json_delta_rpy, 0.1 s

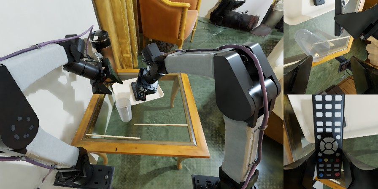R 369 68 105, 38 44 -81, 6 -89 -45, 48. L 304 175 192, 40 -56 -73, 18 -73 66, 73. Camera -88 -2 567, 68 11 -73, 10 -99 -5

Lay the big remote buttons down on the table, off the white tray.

{"right": {"position": {"x": -3.2, "y": -9.2, "z": 5.5}, "rotation": {"roll": 5.9, "pitch": 1.8, "yaw": -2.6}, "grip": 0.35}, "left": {"position": {"x": 16.6, "y": -11.1, "z": 1.2}, "rotation": {"roll": -6.2, "pitch": 0.5, "yaw": 0.7}}}
